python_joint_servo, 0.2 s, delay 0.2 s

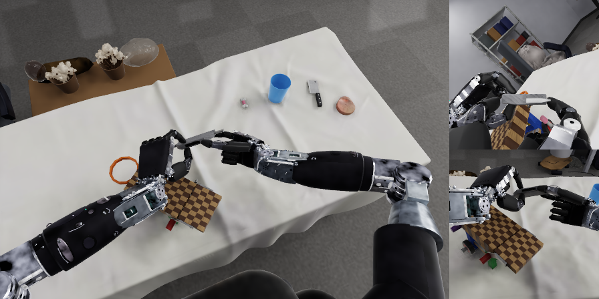R joints -55 -52 61 -98 -109 -5 -30, 440 -104 170, 54 84 2, 59 -37 -72, 61, tips 28 -1 146, 17 81 143, 2 26 75, -14 30 76, -32 34 79. L joints -85 36 -85 -86 39 38 39, 445 -50 170, 49 -68 -54, 78 6 63, 11, tips -16 30 138, -5 66 134, 6 33 70, 22 35 69, 39 39 70. Camera 125 -7 764, 41 -18 -89, -39 -92 1
right.servo_j([-0.953, -0.901, 1.056, -1.708, -1.898, -0.082, -0.524])
right.gripper.move(0.061)
right.move_thumb(0.028, -0.001, 0.146)
right.move_index(0.017, 0.081, 0.143)
right.move_middle(0.002, 0.026, 0.075)
right.move_ring(-0.014, 0.030, 0.076)
right.move_little(-0.032, 0.034, 0.079)
left.servo_j([-1.490, 0.627, -1.475, -1.508, 0.689, 0.658, 0.676])
left.gripper.move(0.011)
left.move_thumb(-0.016, 0.030, 0.138)
left.move_index(-0.005, 0.066, 0.134)
left.move_middle(0.006, 0.033, 0.070)
left.move_ring(0.022, 0.035, 0.069)
left.move_little(0.039, 0.039, 0.070)

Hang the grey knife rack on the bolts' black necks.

right.servo_j([-0.855, -1.060, 1.044, -1.813, -1.909, -0.103, -0.436])
right.gripper.move(0.068)
right.move_thumb(0.028, 0.000, 0.146)
right.move_index(0.017, 0.080, 0.143)
left.gripper.move(0.000)
